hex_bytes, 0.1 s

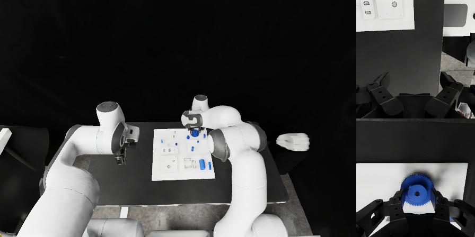R 145 1058 785, -1 100 0, 100 1 5, 43. L -234 786 438, -1 100 -2, 1 -2 -100, 85. Camera 1093, 2 76 65, 100 -2 0

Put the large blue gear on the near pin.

8037FC7FC8008008007D3800800800800800800003
